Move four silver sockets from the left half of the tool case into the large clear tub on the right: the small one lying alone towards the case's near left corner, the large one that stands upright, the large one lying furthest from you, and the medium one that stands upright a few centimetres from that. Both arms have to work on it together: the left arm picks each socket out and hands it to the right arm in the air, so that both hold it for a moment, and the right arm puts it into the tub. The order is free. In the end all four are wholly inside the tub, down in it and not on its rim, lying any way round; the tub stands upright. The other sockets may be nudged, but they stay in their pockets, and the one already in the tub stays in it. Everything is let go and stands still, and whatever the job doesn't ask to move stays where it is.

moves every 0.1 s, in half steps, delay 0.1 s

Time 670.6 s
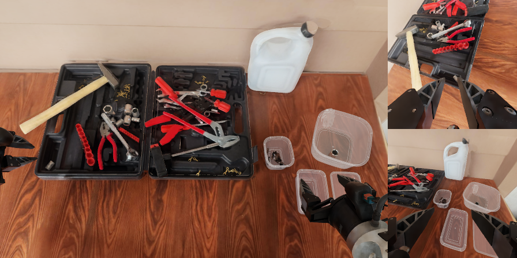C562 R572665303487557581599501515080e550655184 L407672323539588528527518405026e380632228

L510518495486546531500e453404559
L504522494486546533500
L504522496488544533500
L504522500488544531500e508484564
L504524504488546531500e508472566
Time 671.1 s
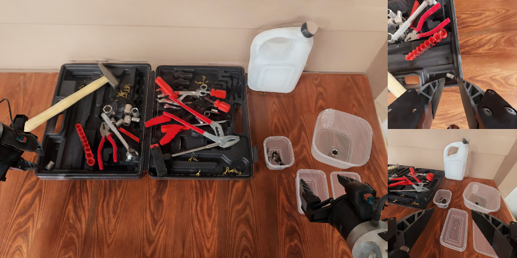C562 R572665303487557581599501515080e550655184 L409678321518598504482507402026e373617242

L500526504493528518500
L498524504498510508500
L496514502
L502504500e498492504
Le496488502
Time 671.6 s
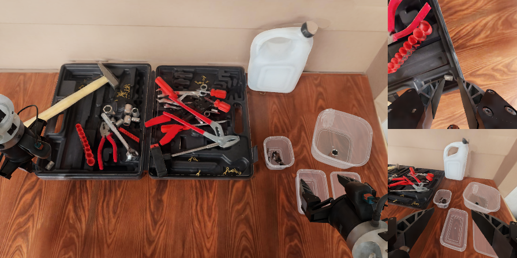C562 R572665303487557581599501515080e550655184 L409684321506600497464500407026e375615250

L496500502
hold
hold
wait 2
L500506504
L500512508
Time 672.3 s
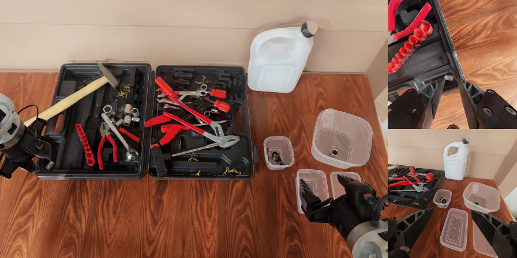C562 R572665303487557581599501515080e550655184 L409684321506600497465500406026e374614250

L502518506500502498500
L502522504e498490508
L502524502e498486508
L496522502
L500520502
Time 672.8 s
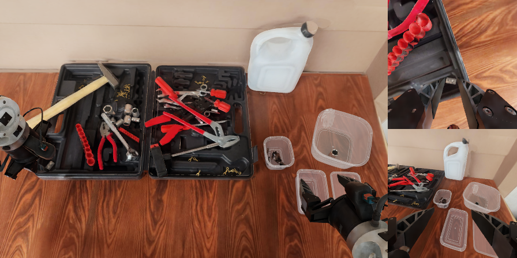C562 R572665303487557581599501515080e550655184 L410689322507600497464500407026e375614252

L502520502
L502512500
L500504498e498492504
Le498490504
hold
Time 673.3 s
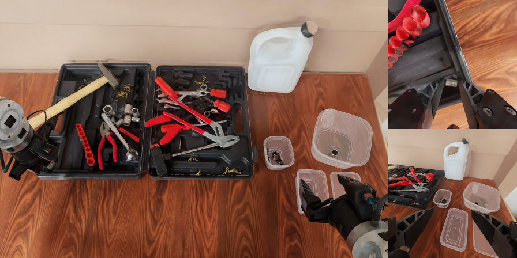C562 R572665303487557581599501515080e550655184 L410692323507600497464500407026e375614252

hold
hold
R500500500500500500460 L500500500500500500475
R500500500500500500460 L500500500500500500475
R500500500500500500461 L500500500500500500479
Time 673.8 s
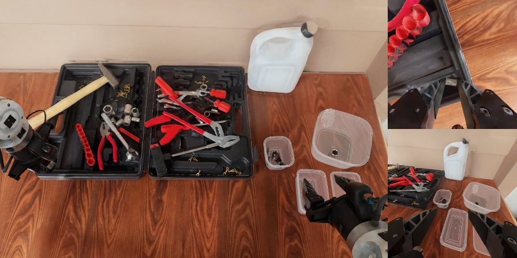C562 R572665303487557581599501515056e550655184 L410692323507600497464500407022e375613253

R500500500500500500481 L500500500500500500480
R500500500500500500492 L500500500500500500479
hold
hold
hold
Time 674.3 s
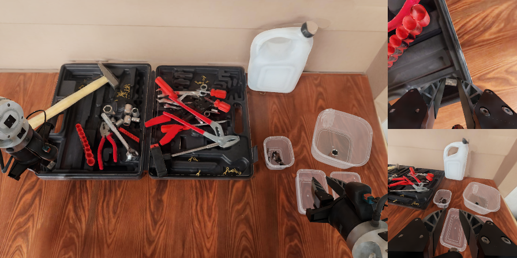C562 R572665303487557581599501515027e550655184 L410692323507600497464500407022e375613253

R492500504 L500486500
R486498509502496500500 L500472498
R469494520504490502500 L500440500498494498490
R455494527504484502500 L502416500494490496490
R436492538508474504500 L529412510490480495490
R426490546510468505500 L557422515485470491490e509440552
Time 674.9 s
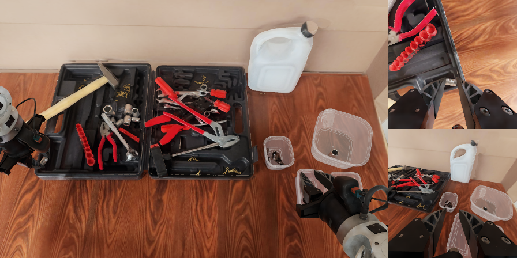C562 R564664307479555581597501524027e552655187 L411679322509599493470496405022e375610254

R423488550512462505500 L583448523479460489490
R423486550514458505500 L602468532475454489490
R429488548512458505500 L612482530473454485490
R433488548512460503500 L602486530473452485490
R435486548514460503500 L600490524471450484490
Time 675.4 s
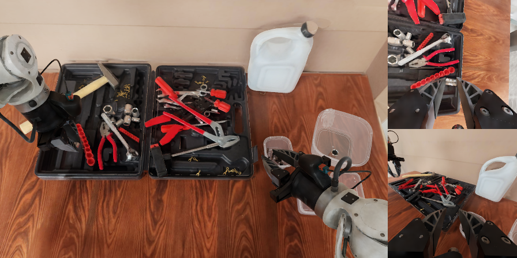C562 R543663318448544573582503557027e560657199 L435669327527594478508475403022e382603271

R434486546514458505500 L599492522471450484490
R435486548514458505500 L599492522471450484490e540512536
R433486550514458505500 L599494520471450484490e534470538
R427486552514460505500 L597494523471452486490
R423486554514460505500 L600492526467446488490e543418546
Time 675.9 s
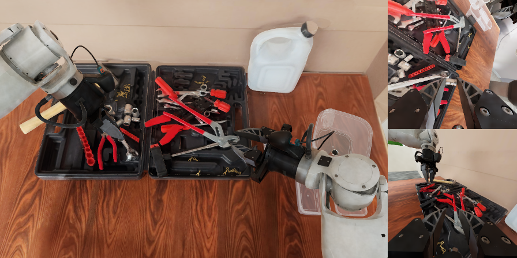C562 R524661329421533551554498584027e566656219 L461667332553581473541448425022e392603281

R419492549514464505500 L620490533463438488490e555430547
R416498547512470505500 L638490540459430486490e561450547
R426504536506480504500e486486565 L649490542457432486490e567470544
R436504530504490504500e488488543 L655492541459434488490e571482544
R457506520 L630496533465448492490e564484536
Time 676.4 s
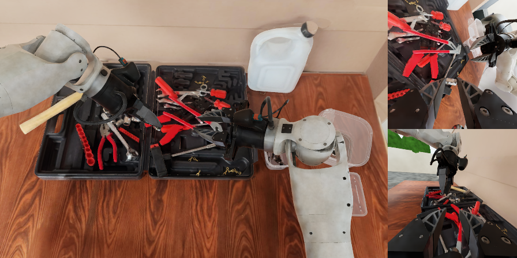C562 R504663338409526531530492595027e563654239 L484664337570568479554430453022e400594288

R465506514 L599498522474462495490e556486529
R472504510 L555502509484480499490e537486518
R476502507 L514502501
R488500507
R496498502
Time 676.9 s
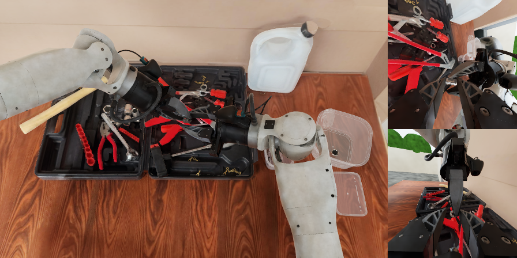C562 R497665341408526531529492595027e560653243 L498664341576564485560424476022e409592293

hold
hold
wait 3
R498500502500500500473
R498500502500500500473
R498500498500498500487
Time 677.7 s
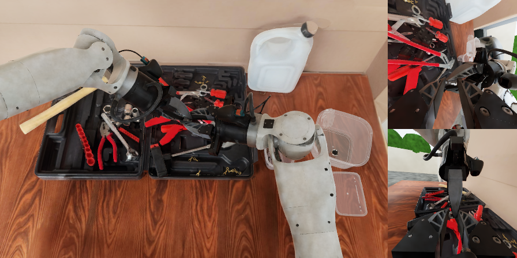C562 R497664341409526531530491595013e560653243 L499664341576564485559423476022e409592293

R498500498500498500489
R498500498500498500489
R498500498500500500489
hold
R498500496
R498500496
R498500496
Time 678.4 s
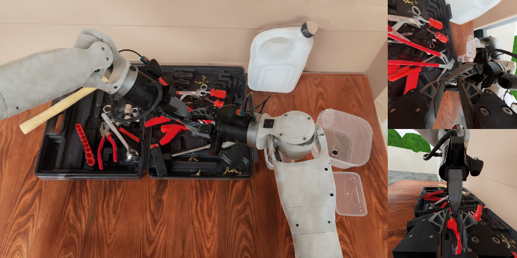C562 R497664342409526532530491595013e560653243 L499664341576563485559423476022e409592293

R498500496
R498500496
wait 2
L500500500502500500514
L500500500502500500513
L500500498500500500510
Le504492502
L490494499e502484500
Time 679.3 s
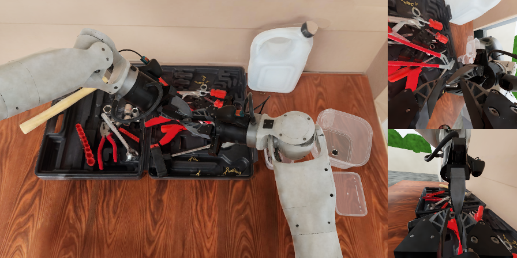C562 R496664341408526531529491595011e560653243 L499664341576563486559423475033e408591292

L482488501
R514498497 L464476506502504504500
R528494492 L447468511506506506500
R565488484498502494490 L435482526519514513500
R595484479493502488490e569476480 L430502536527524519500e506474502
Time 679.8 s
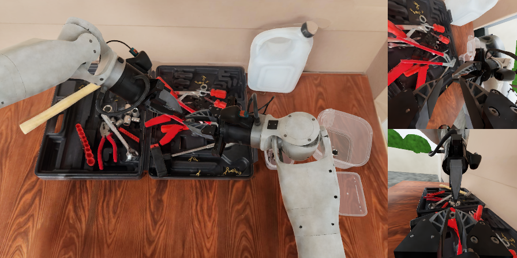C562 R500663340408526531529492595011e563652242 L490659343573567485561427469033e407587292

R623492487489506477490e587458487 L438516538531526522500e518470507
R642504498486508465490 L440528537534528526500
R647504508484508459490 L448528533533530524500
R647506514482510457490 L450528533533528524500
R649504518481512455490 L450528531534528526500
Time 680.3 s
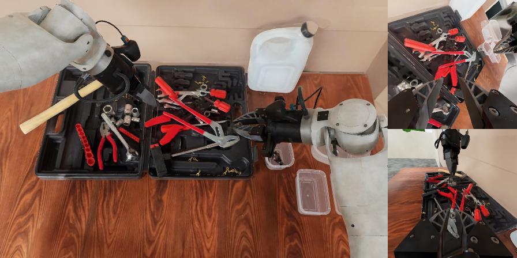C562 R530664337419552529532497595011e580642241 L475664353554584492561455434033e409582292

R649502518481512453490e565410524 L452530531534528526500
R647498518481512453490e558408527 L453540527533530524500
R657494517483514453490 L451550527531530524500
R651490520486512459490 L467560514523522521500
R643494518486510463490 L484566503519516515500
